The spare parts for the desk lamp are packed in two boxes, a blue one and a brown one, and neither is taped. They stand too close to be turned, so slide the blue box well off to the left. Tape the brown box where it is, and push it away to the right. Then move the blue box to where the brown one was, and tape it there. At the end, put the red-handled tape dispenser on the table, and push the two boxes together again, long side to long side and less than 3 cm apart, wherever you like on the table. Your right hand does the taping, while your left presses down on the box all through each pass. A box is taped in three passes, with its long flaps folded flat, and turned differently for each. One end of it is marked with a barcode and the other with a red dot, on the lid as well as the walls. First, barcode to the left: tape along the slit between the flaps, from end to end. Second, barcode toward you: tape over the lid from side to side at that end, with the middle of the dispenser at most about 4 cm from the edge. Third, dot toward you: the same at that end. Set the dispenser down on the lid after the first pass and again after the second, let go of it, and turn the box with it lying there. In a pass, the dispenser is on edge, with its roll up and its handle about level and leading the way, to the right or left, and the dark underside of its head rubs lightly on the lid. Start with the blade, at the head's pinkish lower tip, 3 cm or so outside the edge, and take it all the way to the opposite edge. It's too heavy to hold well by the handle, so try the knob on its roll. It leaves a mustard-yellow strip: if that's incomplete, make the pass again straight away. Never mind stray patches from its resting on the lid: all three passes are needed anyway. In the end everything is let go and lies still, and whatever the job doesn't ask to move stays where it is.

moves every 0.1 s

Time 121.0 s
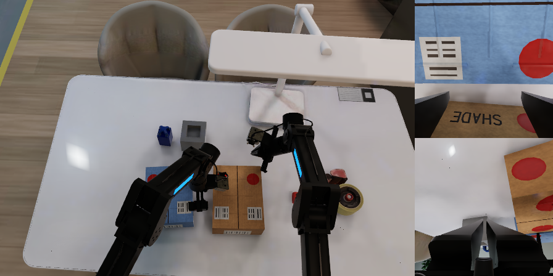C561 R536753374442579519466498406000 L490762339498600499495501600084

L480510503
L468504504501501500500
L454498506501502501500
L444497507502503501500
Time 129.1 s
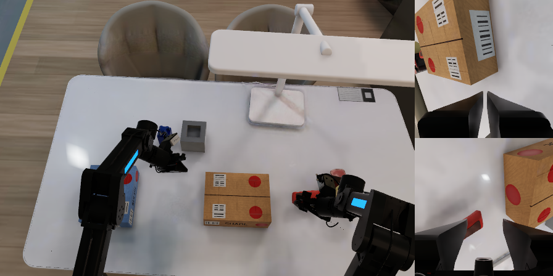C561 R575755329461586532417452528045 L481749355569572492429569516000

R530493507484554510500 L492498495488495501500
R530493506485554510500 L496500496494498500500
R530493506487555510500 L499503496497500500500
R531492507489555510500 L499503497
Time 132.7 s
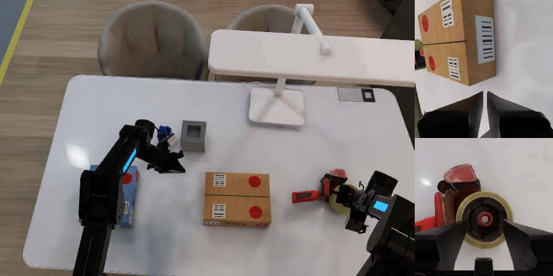C561 R617756337513589543596500472045 L480748354569572489429570509000

R500521500
R501519503501499500500
R501515503
R500511502
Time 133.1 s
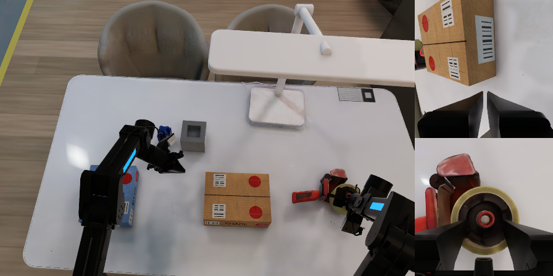C561 R617762337513589543596500472045 L480748354569572489429570509000

R500506501
R499504501
R498504500499499501460
R498504499499499501460
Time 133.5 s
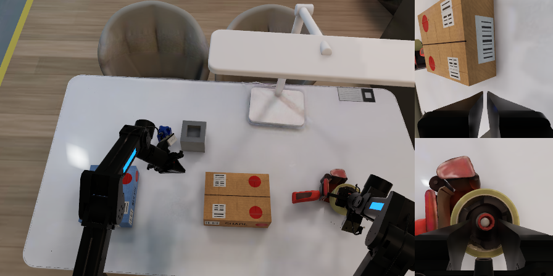C561 R617762338513589544596499472027 L480748354569572489429570509000

R499505498499499501469
R497505499500499502478
R496504499500499502478
R496504500500499502478
R497491499
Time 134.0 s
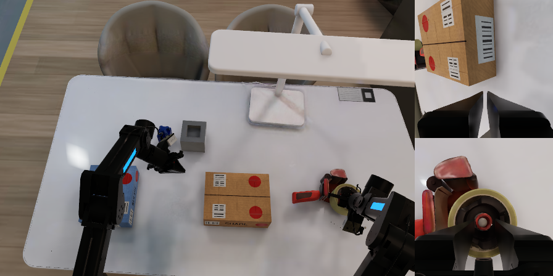C561 R618762338513589544596500472023 L480748354569572489429570509000

R497479499
R497452499500499500490
R499427505502498498490
R496414514506489491490
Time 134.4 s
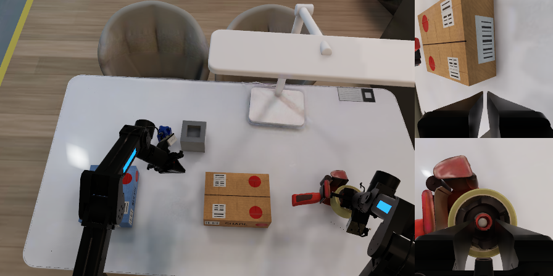C561 R615748334510592539597500475024 L480748354569572489429570509000

R488417515507480486490
R475428509505470481490
R467434506504464478490
R465434507505462476490
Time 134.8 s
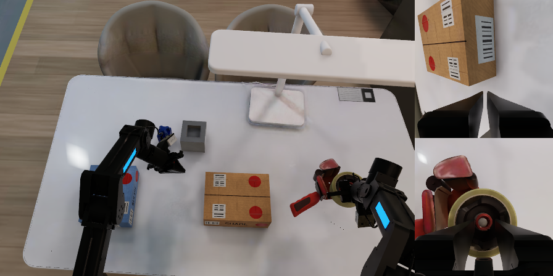C561 R603725334511588545597481513023 L480748354569572489429570509000

R466432510507461474490
R461442510508462473490
R455452508508462472490
R445467507509462472490
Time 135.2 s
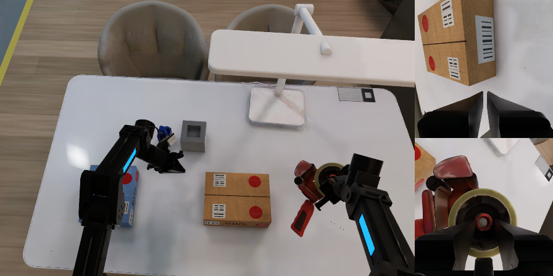C561 R584711334508584554570457557023 L480748354569572489429570509000

R441474509511463472490
R439477512514464472490
R439475514516465471490
R438473516519466471490
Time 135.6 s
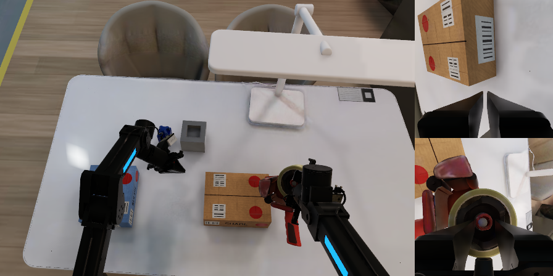C561 R557711332502578562518439577023 L480748354569572489429570509000

R437473516520467471490
R435473516521468472490
R434472516522468472490
R433476517524470472490 L492494500
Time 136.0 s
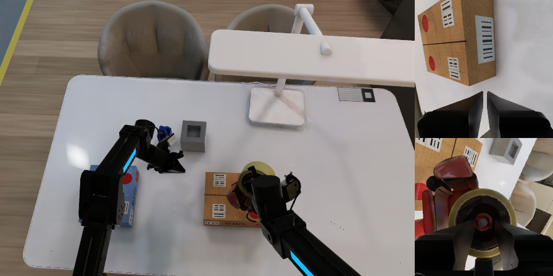C561 R528711331491570571461432562023 L480748354569572488429570509000

R433480516525471473490 L484488501
R435486516526473475490 L467489503
R438489517527474476490 L456491505
R454491517524482482490 L485499502
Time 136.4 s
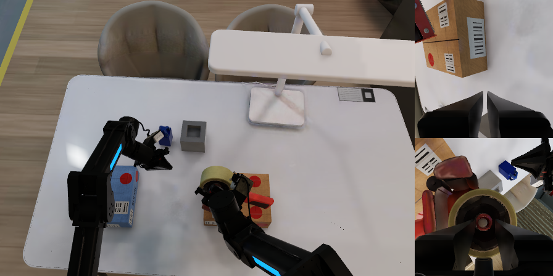C561 R502719329478561576422442525023 L468745356569572490429570509000

R467491518522489489490 L520508497
R484490520518498496490 L559509494
R495491521515503501490 L575507494
R501486520514505503490 L567507496
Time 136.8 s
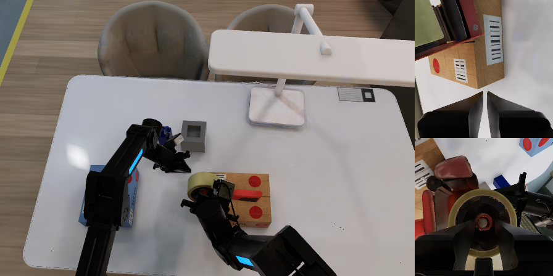C561 R495727329475558578416448512024 L489748354569571487429570511000

R501482519513505504490 L554509499
R501479516511505503490 L532511501
R500479513509504503490 L518511501
R501480512508504503490 L505506503
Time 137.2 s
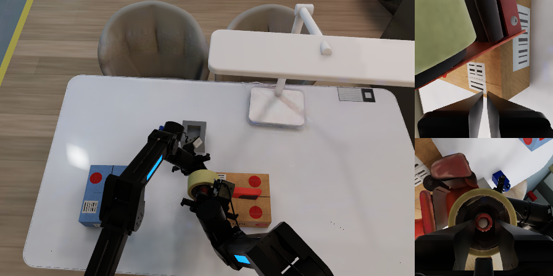C561 R495727331475555580416446511023 L501751353569571487430570509000

R502480513508504503490 L501503503
R502480512508504502490 L500501502
R501480512508503502490 L500501502
R501481512508503502490
